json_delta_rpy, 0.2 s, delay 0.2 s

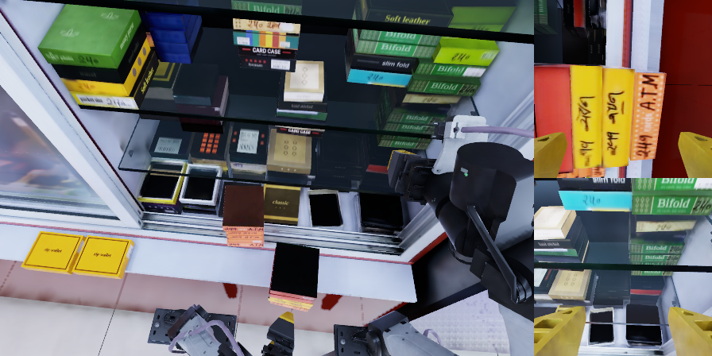R 231 -189 463, 91 0 -40, 0 -100 1, 61. L 24 -5 49, 93 -32 -15, -18 -4 -98, 80. Camera -94 45 871, 54 4 -84, 8 -100 1

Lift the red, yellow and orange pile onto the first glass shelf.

{"right": {"grip": 0.64}, "left": {"position": {"x": 2.7, "y": 1.5, "z": -5.6}, "rotation": {"roll": 0.8, "pitch": -0.9, "yaw": 0.5}, "grip": 0.85}}
